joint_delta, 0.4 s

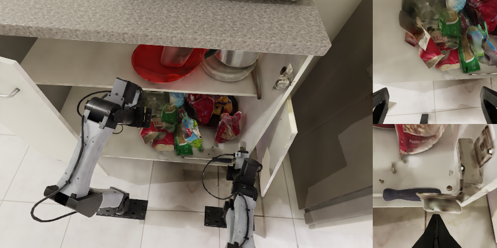R joints -14 38 10 -19 -11 -11, 222 -253 92, 70 2 -72, 2 -100 -1, 0. L joints -16 77 100 -84 -7 -13, 274 172 361, 50 -3 -87, -2 -100 2, 98. Camera -129 -43 1022, 51 3 -86, 9 -100 2

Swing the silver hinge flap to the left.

R514526518514519516500
